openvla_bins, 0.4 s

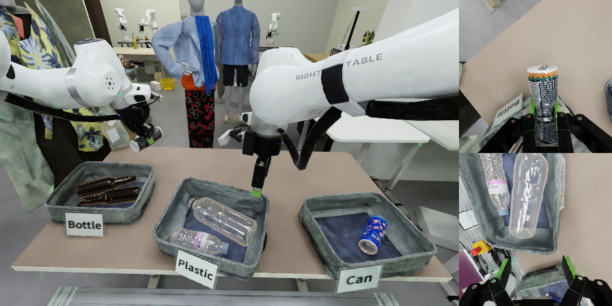R 84 97 562, -8 90 43, 30 -39 87, 88. L -309 -49 748, 12 66 74, 86 30 -41, 27. Camera 575, 3 -82 -58

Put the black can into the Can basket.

215 113 152 127 121 150 255 218 151 101 129 136 134 0
